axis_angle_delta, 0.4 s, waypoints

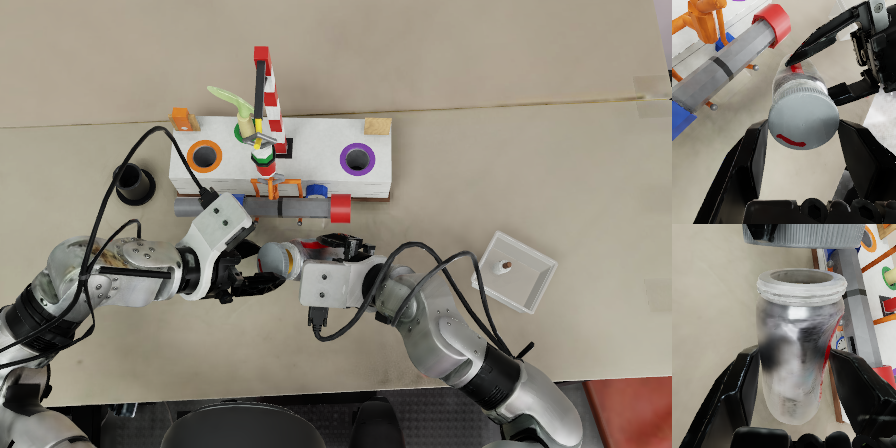R 285 -31 89, 41 64 -65, 89 -13 43, 48. L 268 32 131, 22 -69 -69, -75 -57 34, 50. Camera 79 -54 924, 29 0 -96, 1 -100 0

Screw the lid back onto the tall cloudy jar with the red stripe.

right position: 0.0 0.0 0.0; rotation: 0.76 -0.36 0.55 0.1; gripper: 0.5
left position: 0.3 -0.4 -0.3; rotation: 0.44 -0.84 -0.33 0.7; gripper: 0.9
